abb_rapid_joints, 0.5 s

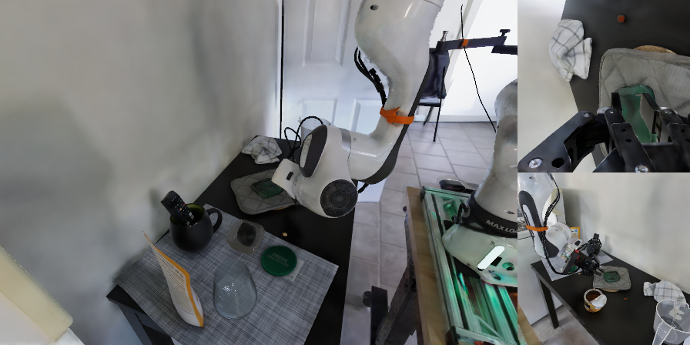R joints 10 19 6 -144 -100 121 64, 487 -48 81, 48 -73 -48, -38 32 -87, 21. Camera 309 569 530, 34 -76 -55, -92 -39 -3
MoveAbsJ [9.6,19.3,5.8,-144.2,-99.8,120.6,63.8], vmax, fine, tool0;
g_MoveTo 21.3;

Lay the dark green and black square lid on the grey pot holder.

MoveAbsJ [9.8,7.6,6.3,-150.1,-96.1,121.6,57.2], vmax, fine, tool0;
g_MoveTo 81.2;
